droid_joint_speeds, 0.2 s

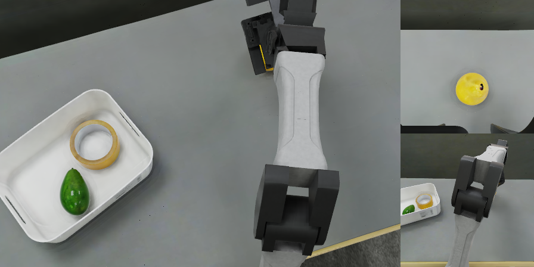R joints -44 119 109 -47 -7 -21, 362 -342 126, 46 -28 -84, -38 -92 10, 64. Camera 83 68 1040, 26 -21 -94, -62 -78 0

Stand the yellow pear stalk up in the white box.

[-0.04, 0.04, 0.04, 0.01, -0.04, -0.05, 0.12]
